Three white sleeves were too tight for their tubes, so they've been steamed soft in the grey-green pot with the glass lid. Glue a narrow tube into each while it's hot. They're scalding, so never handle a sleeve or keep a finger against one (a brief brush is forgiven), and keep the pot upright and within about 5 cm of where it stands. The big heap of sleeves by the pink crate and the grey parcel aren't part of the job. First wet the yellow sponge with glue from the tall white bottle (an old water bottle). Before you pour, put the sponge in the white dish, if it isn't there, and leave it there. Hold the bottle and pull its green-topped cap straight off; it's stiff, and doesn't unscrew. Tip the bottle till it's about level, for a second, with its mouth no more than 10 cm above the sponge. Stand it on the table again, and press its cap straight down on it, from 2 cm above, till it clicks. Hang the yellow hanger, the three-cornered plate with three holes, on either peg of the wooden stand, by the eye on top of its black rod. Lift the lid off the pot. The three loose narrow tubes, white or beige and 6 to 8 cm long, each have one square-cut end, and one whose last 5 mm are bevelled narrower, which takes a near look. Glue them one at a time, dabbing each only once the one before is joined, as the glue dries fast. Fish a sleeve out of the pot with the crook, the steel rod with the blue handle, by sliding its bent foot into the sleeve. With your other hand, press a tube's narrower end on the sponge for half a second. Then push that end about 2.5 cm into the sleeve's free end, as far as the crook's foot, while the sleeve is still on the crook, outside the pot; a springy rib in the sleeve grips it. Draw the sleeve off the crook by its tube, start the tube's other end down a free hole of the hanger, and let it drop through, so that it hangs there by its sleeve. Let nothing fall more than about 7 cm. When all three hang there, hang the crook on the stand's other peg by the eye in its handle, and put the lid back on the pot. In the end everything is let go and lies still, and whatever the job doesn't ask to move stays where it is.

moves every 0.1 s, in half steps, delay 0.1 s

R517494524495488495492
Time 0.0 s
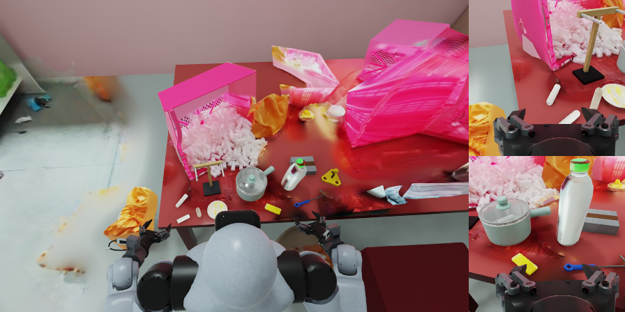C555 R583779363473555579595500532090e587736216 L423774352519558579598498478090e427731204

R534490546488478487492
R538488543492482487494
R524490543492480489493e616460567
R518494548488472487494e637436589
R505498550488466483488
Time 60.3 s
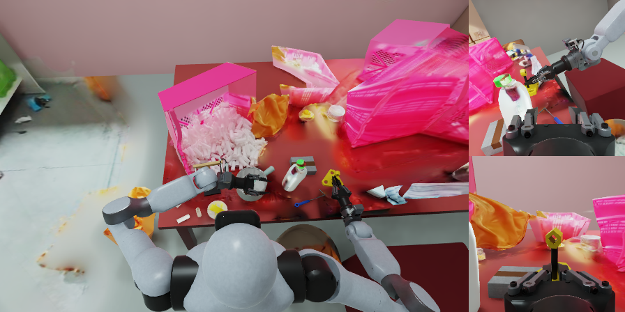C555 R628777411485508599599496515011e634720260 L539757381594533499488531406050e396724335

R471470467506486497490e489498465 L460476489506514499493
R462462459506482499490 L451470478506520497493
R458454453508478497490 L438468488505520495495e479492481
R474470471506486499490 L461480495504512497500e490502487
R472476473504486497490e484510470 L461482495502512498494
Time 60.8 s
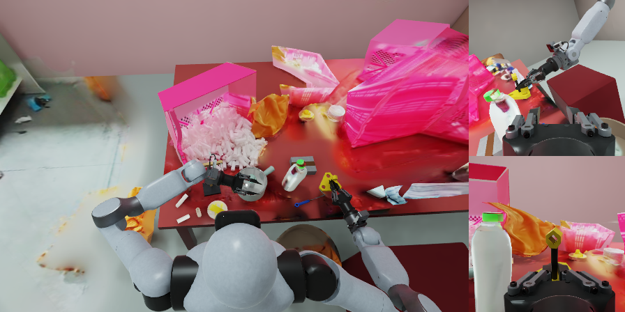C555 R620769403471504596595493529011e633716252 L528751378594531487476536410043e390720332

R457468463506480497490e479512462 L447476481503520496494
R452458458508478497490 L434470491505520495495
R471472476506486497490 L460480499504510497500
R467476478504486497490 L461480495504512497500
R451472468506478497490e485510480 L447474483503520496500
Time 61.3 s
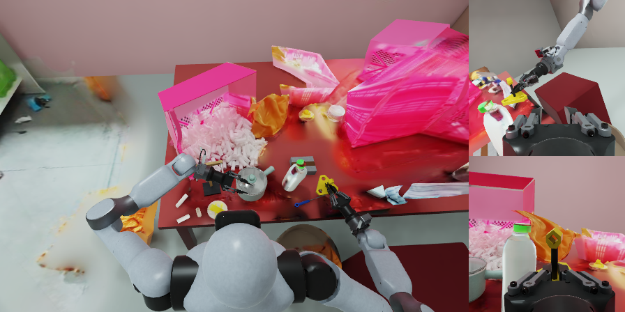C555 R611763396458502591590490542011e631716247 L517747374592529474464539415037e388718330

R443466463506474497490e483516478 L434468491505520495500e493496495
R469476480504486497490 L459480497504510497500e497500496
R463476483506486497490 L489492506
R446476471505478495490
R437472468505474495490
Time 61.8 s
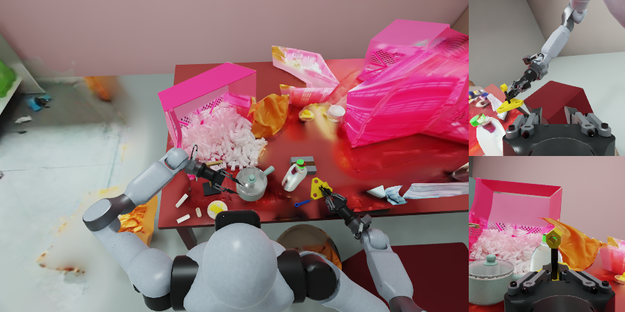C555 R599758389442501582581486557011e629717244 L507742372589528465456542421037e387717330

R438472470505474495490e494512497
R434474470505472495490e492518499
R438470474507474495490 Le499488504
R436472476507474493490 Le499486504
R432476475505474493490
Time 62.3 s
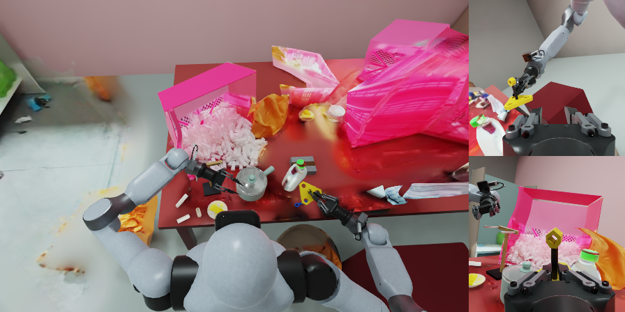C555 R582752381423501564563479575011e630718246 L508742372589528465456542421037e387716330

R432478475505474495490e504508516
R430482475505474495490e505514520
R429482479507474495490
R429484481507474493490
R427488485507474493490
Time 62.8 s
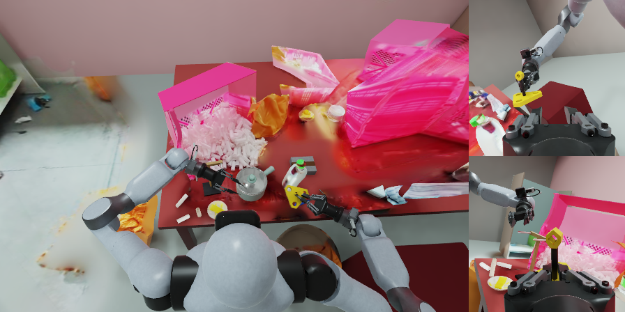C555 R566748376412503548545474585011e632718251 L508742372589528465456542421037e387715330

R423490486507472493490e517506550
R424492488507474493490e513510551
R425494494509476495490 Le499488504
R423498496511476494490 Le499486504
R423500498509474493490
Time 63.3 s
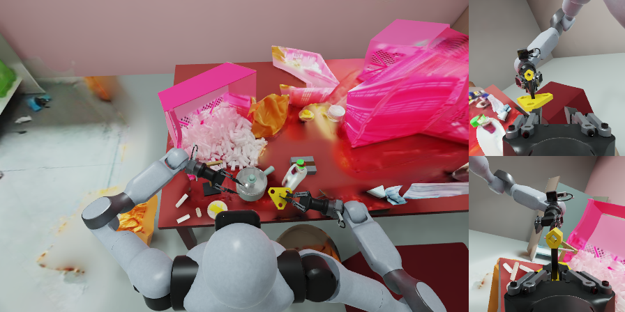C555 R547747374404507527524466591011e636718264 L508742372590528465456542421037e387714330

R451498496505484495490e502516542
R454502500507486495490e493538535
R436504504510482497490
R428500507511478494490
R450500505508484497490
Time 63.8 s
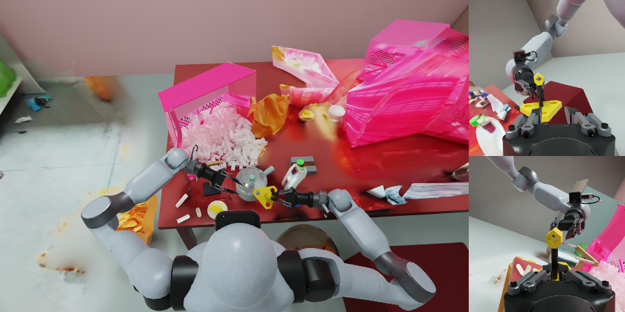C555 R531748374401511511506459591011e637722278 L508742372589528465456542421037e387714331

R458498505508488499490
R460502505506488497490e476550531
R462500503506488497490
R470498504506492499490
R476500503504494499490
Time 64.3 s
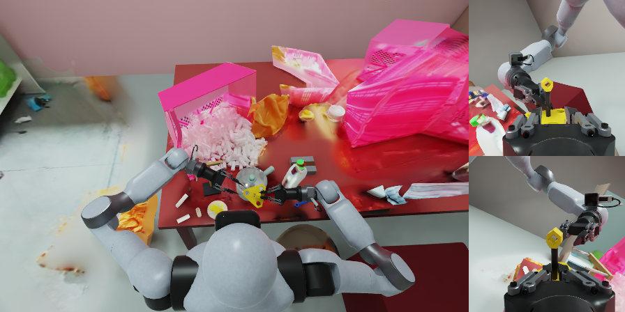C555 R521749375401514501494454589011e632733288 L508742372589528465456542421037e387714331

R480500503502494500490
R482498502502496500490
R484498502504496499490
R486498500
R486498500502496500490
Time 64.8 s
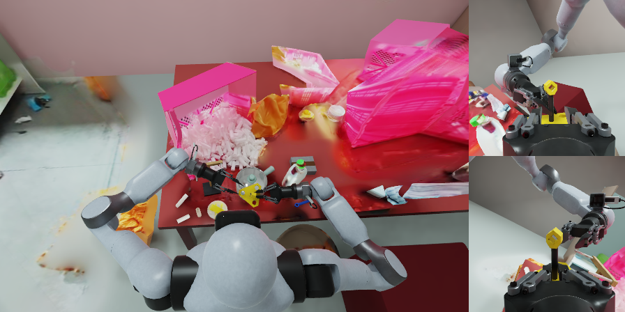C555 R517750375401515497490452587011e630737292 L508742372589528465456542421037e387714331

R486500500502496498490e498498518
R490498501e502492514
Le499490504
Le499490504
hold
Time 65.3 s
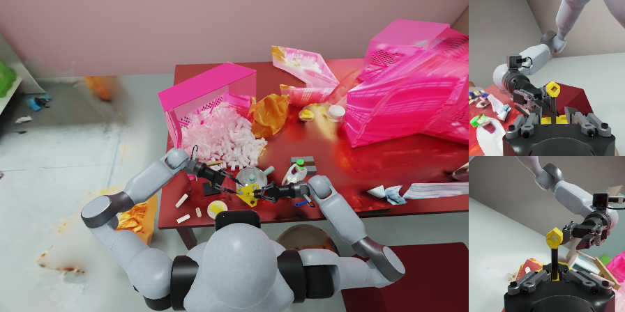C555 R515750375401517495488452587011e629737294 L508742372589528465456542421037e386713331

hold
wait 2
L515502492500500500493
L530506486500500500493
L524506483500502500495
L522508483
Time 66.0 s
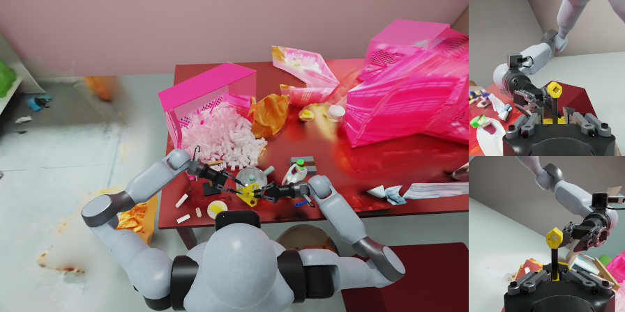C555 R515750376401516496488451587011e629737294 L511742370590528465456542421030e387713332

L522508487
L526508484
L515506490
L513506490
L513508492
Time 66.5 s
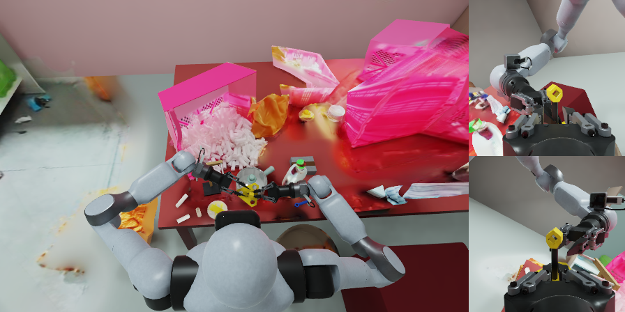C555 R515749375401516496488451587011e629737294 L515743369590528465456542421030e388714333

L515508488
L513506490
L513506490
L515506490e506516501
L511506492e506516499
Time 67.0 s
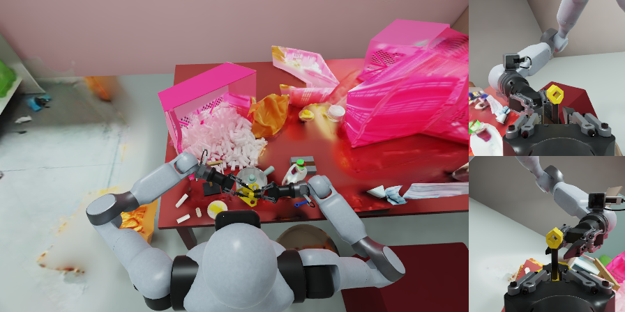C555 R515749375401516496488451587011e629737294 L518744368590528465456542421030e389714333

L505500495500502500470
L502500498500500500470
L500500498500500500480
L500500500500500500490
L500500500500500500490
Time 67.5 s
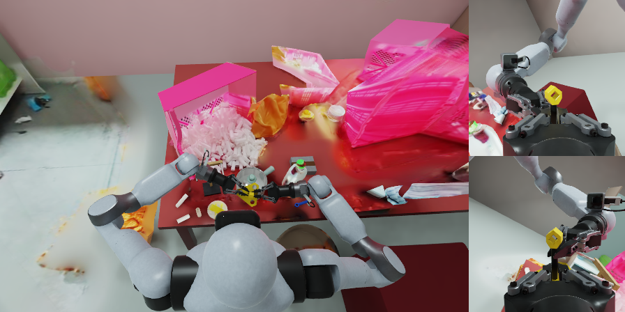C555 R515749376401516496488451587011e629737294 L519745367589528465456542421010e390716333

L502500500500500500490
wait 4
R500502500500500500520
R500502500500500500520
R500502500500500500517
R500502500500500500505
hold
hold
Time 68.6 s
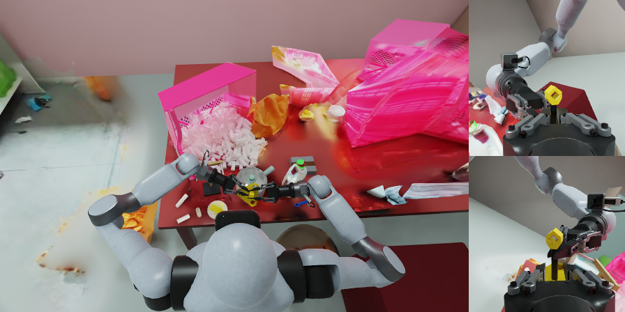C555 R514749375401516495488451586029e630736294 L519745367589528465456542421010e390716333

hold
R530496500
R561490502
R566492507
R550498512505498491500
R540502515510494487500
R522504525519492479505 L483504506497484496490
